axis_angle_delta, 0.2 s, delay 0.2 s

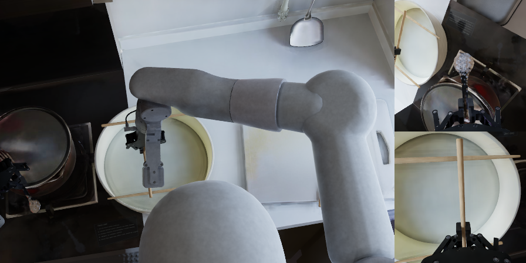R 424 96 128, 1 16 -99, -2 99 16, 5. L 352 363 209, 8 -47 -88, -48 76 -45, 7. Camera -37 40 1196, 41 -6 -91, -15 -99 0

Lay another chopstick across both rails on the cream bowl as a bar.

right position: -0.1 4.1 -2.4; rotation: 0.33 0.32 -0.89 1.6; gripper: 0.0
left position: 0.0 0.0 0.0; rotation: 0.71 0.18 -0.69 0.1; gripper: 0.0
